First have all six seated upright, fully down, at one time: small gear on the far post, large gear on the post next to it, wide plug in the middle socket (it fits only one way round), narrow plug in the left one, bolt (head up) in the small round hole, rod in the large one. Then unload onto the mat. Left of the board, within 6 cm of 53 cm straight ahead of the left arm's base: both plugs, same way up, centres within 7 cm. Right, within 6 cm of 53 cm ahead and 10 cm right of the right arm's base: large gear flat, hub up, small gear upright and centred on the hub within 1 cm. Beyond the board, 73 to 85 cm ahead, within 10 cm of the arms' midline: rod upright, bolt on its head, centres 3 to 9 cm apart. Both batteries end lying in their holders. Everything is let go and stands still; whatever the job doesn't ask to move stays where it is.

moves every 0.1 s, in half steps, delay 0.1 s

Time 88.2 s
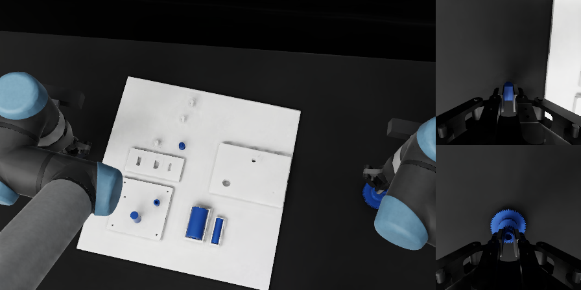C571 R582756315500600500598500480014 L424760333500600500598500479011

R498514502 L502512500
R498512502 L502508500
R498508500500502500514 L502504500500500500514
R500504498500502500513 L502502500500500500512
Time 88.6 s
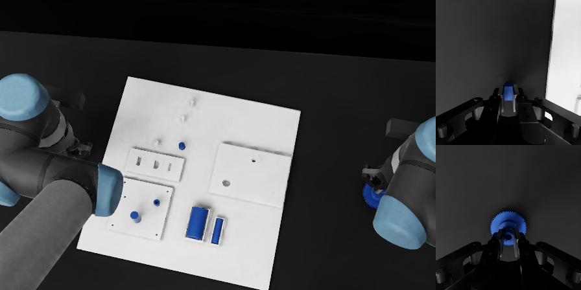C571 R582758315500600500598500480014 L424762333500600500598500479011

R500488498500502500513 L502488500500500500512
R500472498498500500513 L502476500500500500512
R484452497498500500509 L502424500500500500507
R472436495 L502376500
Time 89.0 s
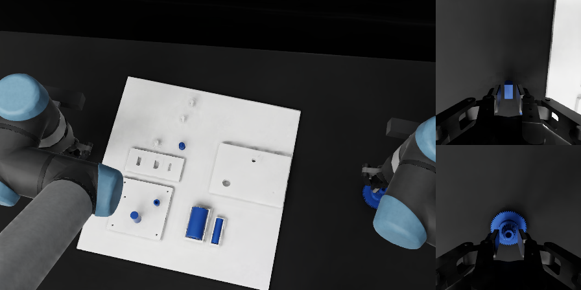C571 R582756315500600500598500480027 L424761333500600500598500479023

R421446490 L495332482502498498500
R375460484 L488304465502494498500
R329476480 L470326419502486500500
R297488473 L452358378502478500500
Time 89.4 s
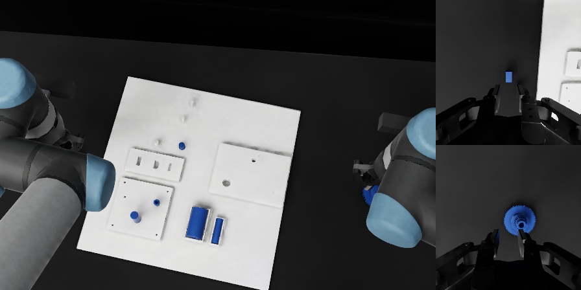C571 R572750315500600500598500480027 L423742330500600500598500481024

R278494470 L450404374502476500500
R268498469 L452444380502478500500
R264500467 L466470414500484500500
R262500467 L477484445500490500500
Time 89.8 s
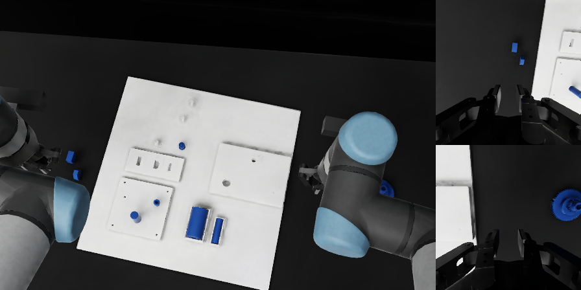C571 R545749312500600500598500480027 L418731316500600500599500490024

R262500467 L489490471500494500500
R260500467 L493494484
R260500467 L498494492
R260502469 L498496496
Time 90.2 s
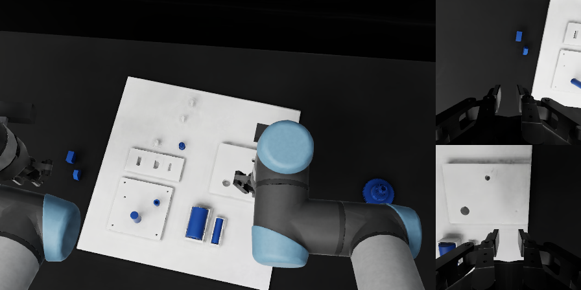C571 R516749309500600500598500480027 L416730312500600500600500492024

R260502469 L498496498
R260502469
R264502469
R266502469
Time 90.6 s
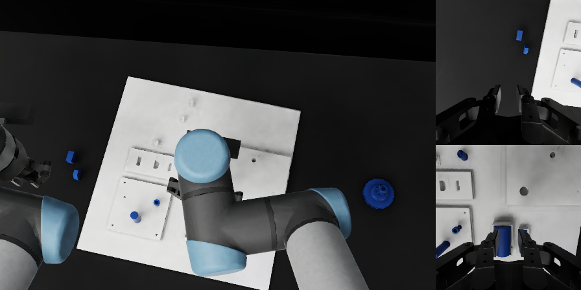C571 R487749305500600500598500480027 L416730312500600500600500493024

R303512473
R339520478
R391522483
R433520489
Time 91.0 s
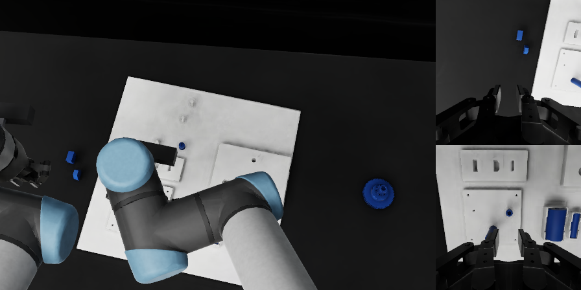C571 R464750302500600500598500480027 L416730312500600500600500493024

R464514494
R484510497
R492506498
R496504500
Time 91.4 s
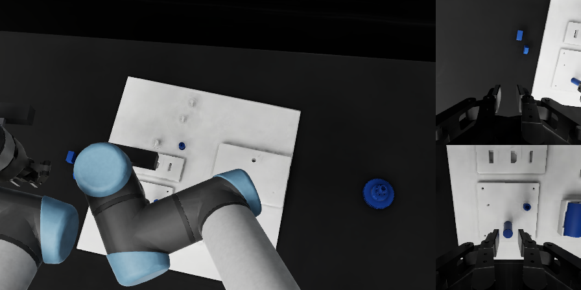C571 R460751302500600500598500480027 L416730312500600500600500493024

hold
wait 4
R502510500
R502520498
R504542498
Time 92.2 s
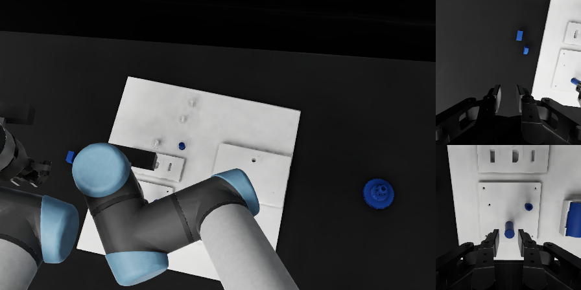C571 R460752302500600500598500480027 L416730312500600500600500493024

R504560498
R504558498
R504550498
R504534498
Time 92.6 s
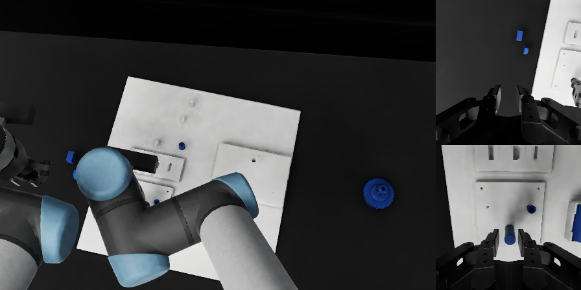C571 R460758302500600500598500480027 L416730312500600500600500493024

R504522498
R504512498
R504508496
R504504498
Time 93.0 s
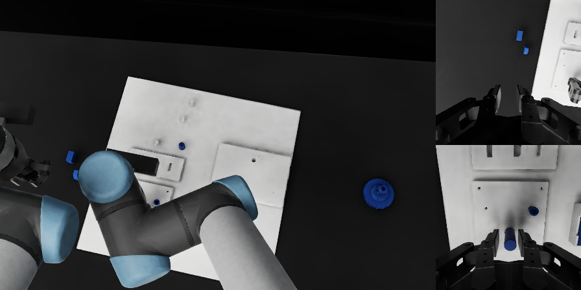C571 R460760302500600500598500480027 L416730312500600500600500493024

R504502498
R502500498500500500473
R500498500500500500473
R500498502500500500473
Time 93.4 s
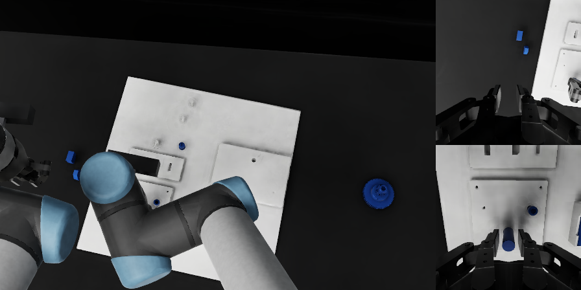C571 R460761301500600500598500480027 L416730312500600500600500493024

R498498502
R498482504500498500485
R498466504500498500486
R505444516502500500486
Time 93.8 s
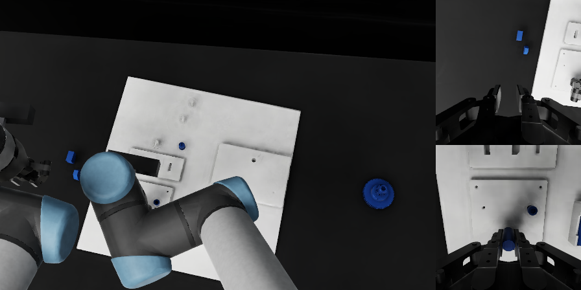C571 R460761301500600499598499480014 L416730312500600500600500493024

R511426528
R537436570
R561450611
R585468652
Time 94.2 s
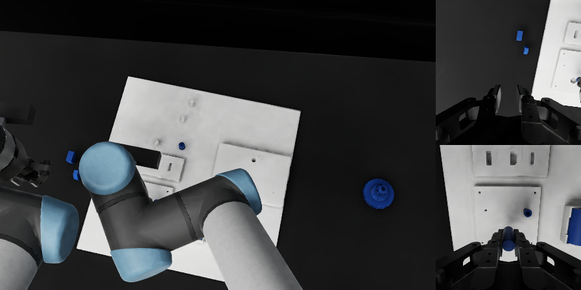C571 R463754306500600500598500480014 L416730312500600500600500493024

R601480679
R611490695
R618494705
R622496709
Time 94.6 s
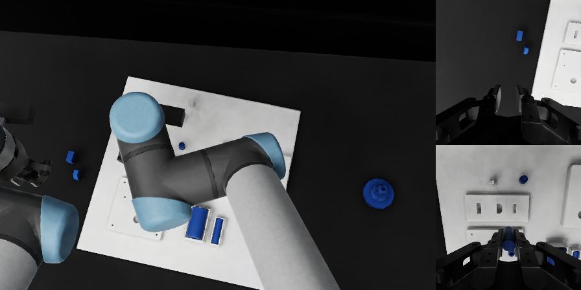C571 R474752327500600500598500480014 L416730312500600500600500493024

R624498710
R624498710
R624498710
R622506705
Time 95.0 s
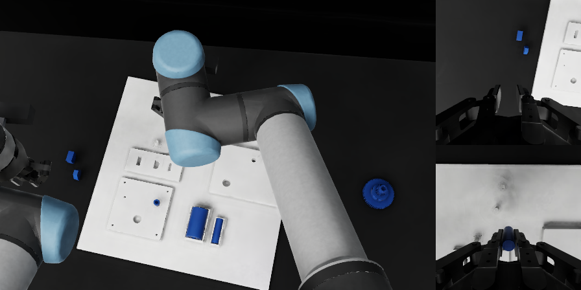C571 R489751353500600500598500480014 L416730312500600500600500493024

R620514701
R602540665
R582564630
R556560585
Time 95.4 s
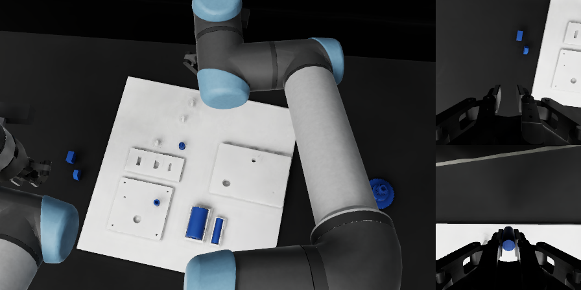C571 R502754375500600500598500480014 L416730312500600500600500493024

R532548551
R517530527
R509514514
R504506508
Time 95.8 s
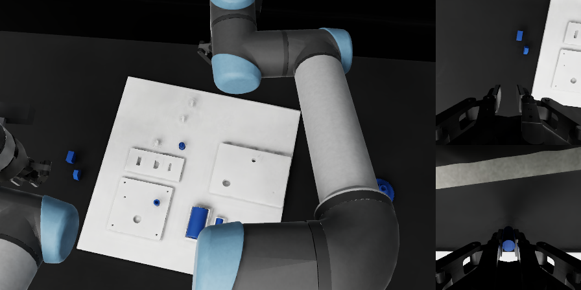C571 R506760381500600500598500480014 L416730312500600500600500493024

R502502504
hold
hold
R498496500
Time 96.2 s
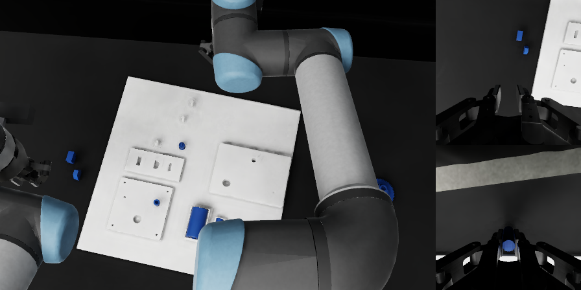C571 R507760381500600500598500480014 L416730312500600500600500493024

R498496498
R498496498
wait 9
R500506502
R500510502
R500512502
R500516502
R500516502
R500516500
R500514500498500500514
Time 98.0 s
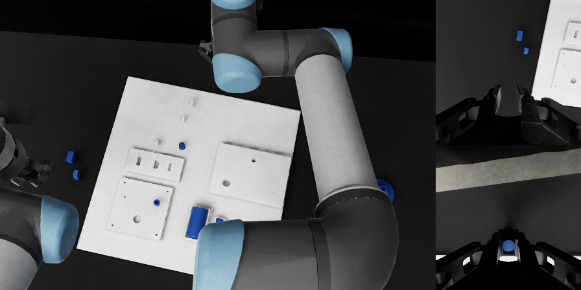C571 R506760381500600501598500480014 L416730312500600500600500493024

R500512500498500500513
R500498500498500500513
R500482500498500500513
R498436498500500500509
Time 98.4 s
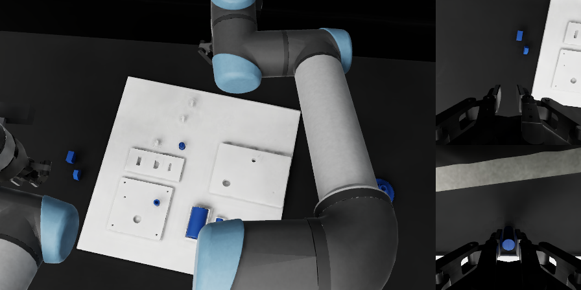C571 R506761381500600500598500480028 L416730312500600500600500493024

R498394494
R480386461
R463392428
R438422381
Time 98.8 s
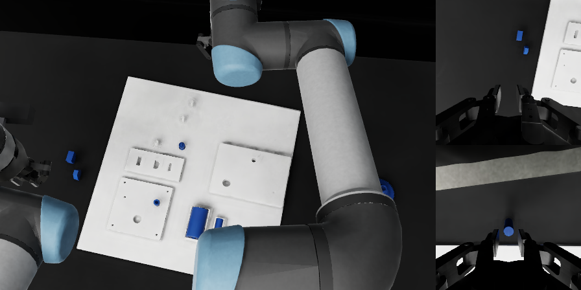C571 R505750379500600500598500480027 L416730312500600500600500493024

R418450342
R407472314
R398484299
R396492289
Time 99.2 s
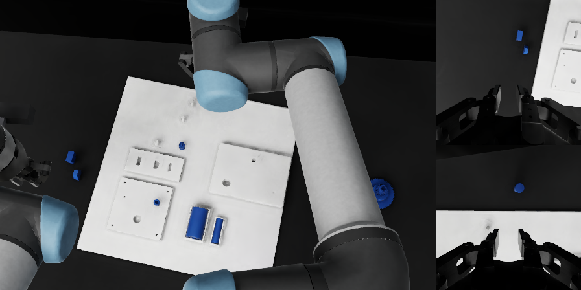C571 R495744360500600500598500480027 L416730312500600500600500493024

R394494287
R394500285
R394504285
R400540296
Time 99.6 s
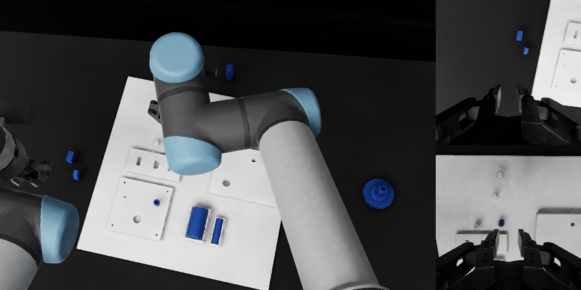C571 R482744334500600500598500480027 L416730312500600500600500493024

R407572310
R431584357
R451584398
R471560439
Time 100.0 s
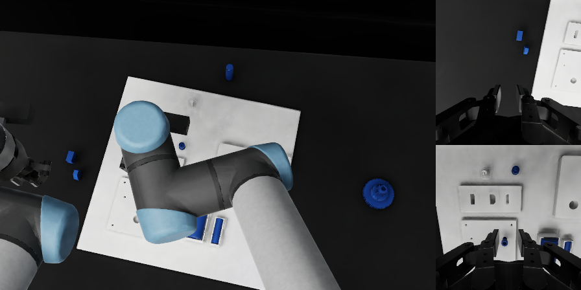C571 R472752313500600500598500480027 L416730312500600500600500493024

R484538467
R493522484
R498514492
R500508498
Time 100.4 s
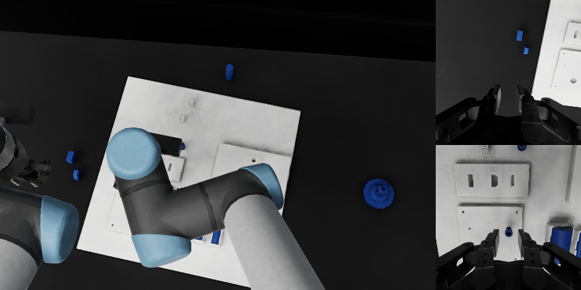C571 R470756309500600500598500480027 L416730312500600500600500493024

R500506500
hold
hold
hold
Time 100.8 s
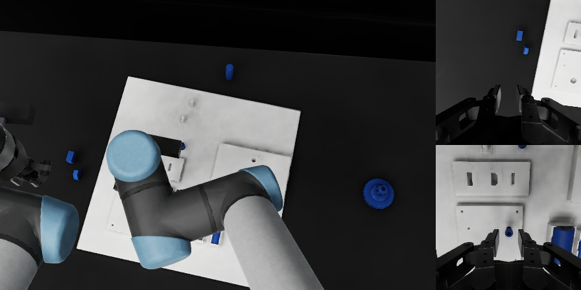C571 R470757309500600500598500480027 L416730312500600500600500493024

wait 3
R500508500
R502518500
R502522500
R502524500
R502518500
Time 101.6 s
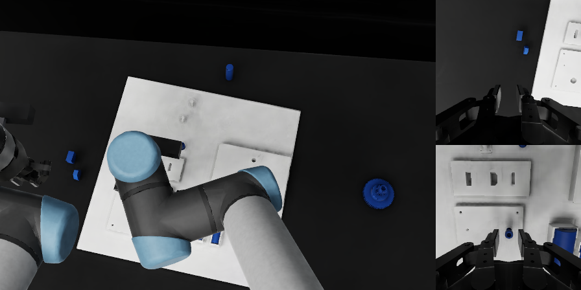C571 R470759309500600500598500480027 L416730312500600500600500493024

R502512500
R502508500
R502504498
hold
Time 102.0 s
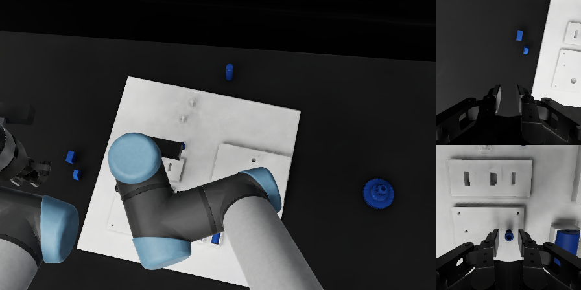C571 R470760309500600500598500480027 L416730312500600500600500493024

hold
R500500500498500500473 L502488500
R500500500500500500473 L502474500500500498500
R500500502500500500473 L526426507499494482500
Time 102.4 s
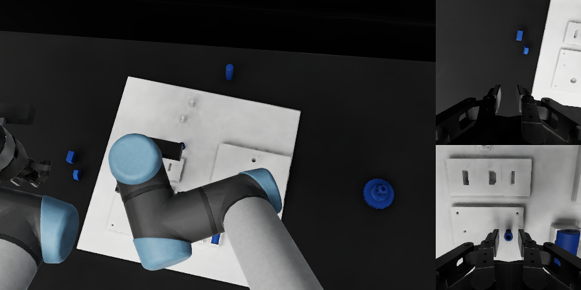C571 R470761309500600500598500480027 L416729312500600500600500493024

R498498504 L549380516499490468500
R498486504500500500486 L587360528499480442500
R498474506500500500489 L618354537500474422500
R502424510500496510489 L640386543504468406500
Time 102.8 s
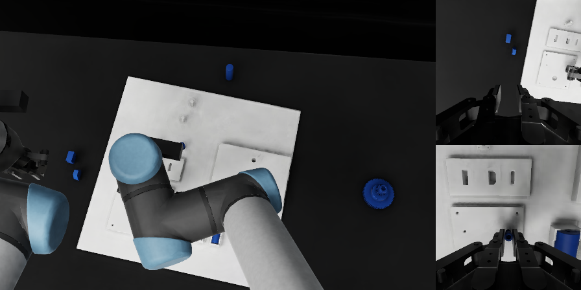C571 R470761309501600500598499480011 L423717314515599500599485498024

R507374516503492518489 L654418549507466398500
R517324531506482542490 L661448553511464391500
R528290545511474564490 L663468554513464391500
R539268556510466584490 L661480553517464389500
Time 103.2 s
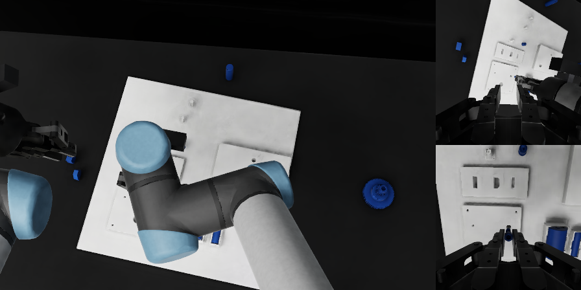C571 R471746311490600500598510484011 L443707320555583509583445510024

R547256566511460598490 L652486549519468395500
R538308552510468578490 L620490532516474417500
R541328554506468582490 L611492529518478423500
R530382541505478558490 L591496518517482437500
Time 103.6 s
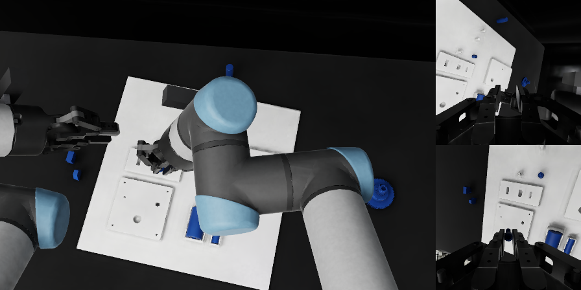C571 R476721318456590498590544499011 L459706327580555523553417514024

R534386544501474568490 L595496522519482437500
R526416535500482552490 L581498516515484445500
R532436543495476564490 L591498520521482439500
R524458535496482548490 L575500515516486451500
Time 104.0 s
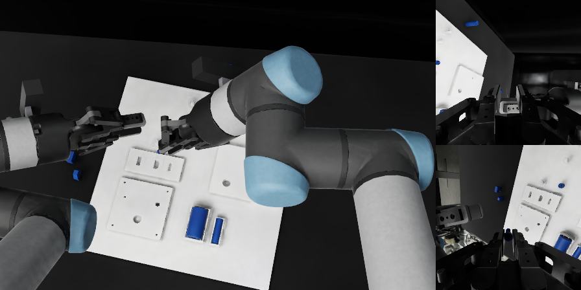C571 R480710323435576493576565507011 L470705330589532534530405510024

R532472543493476562490 L589500520521482441500
R538480550487472575490 L577500518520484449500
R547484558482466587490 L567500517518486455500
R555484565477462597490 L547502510512490467500
